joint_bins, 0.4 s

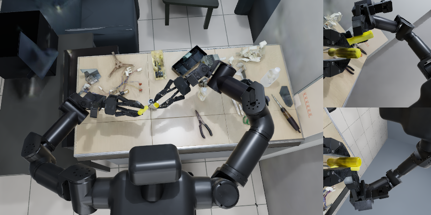R joints 79 -144 -51 -79 -75 -52 71, 368 -9 248, -52 80 -30, 72 60 34, 22. L joints -40 58 -59 -91 37 -50 -57, 352 68 209, -16 -98 -10, -76 19 -62, 22. Camera 20 -37 1276, 31 1 -95, 0 -100 -1

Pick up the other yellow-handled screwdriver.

122 133 129 120 130 133 127 0 126 132 129 123 131 132 127 1
